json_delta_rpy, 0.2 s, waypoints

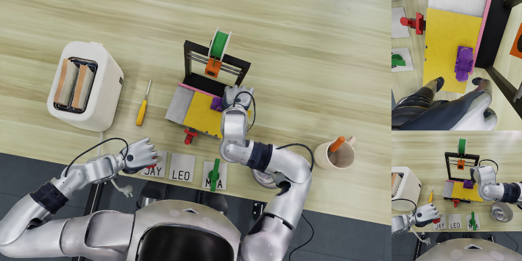R 337 -55 153, -3 5 -100, 100 1 -3, 43, tips -2 68 136, 0 125 134, -11 81 86, -26 81 86, -39 85 77. L 148 140 103, -4 -4 -100, 53 -85 1, 36, tips 2 74 134, 0 124 135, 12 82 88, 27 82 88, 40 86 80. Camera 132 14 819, 17 1 -98, 19 -98 2

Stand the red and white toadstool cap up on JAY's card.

{"right": {"position": {"x": 8.1, "y": -1.8, "z": 10.2}, "rotation": {"roll": 1.0, "pitch": -2.0, "yaw": -1.0}, "grip": 0.45, "thumb": {"thumb_x": 0.0, "thumb_y": 0.1, "thumb_z": 0.0}, "index": {"index_x": 0.0, "index_y": 0.1, "index_z": 0.0}}, "left": {"position": {"x": -3.1, "y": 4.9, "z": -2.7}, "rotation": {"roll": 3.1, "pitch": -1.5, "yaw": -1.7}, "grip": 0.00, "thumb": {"thumb_x": -0.2, "thumb_y": -0.6, "thumb_z": 0.2}}}
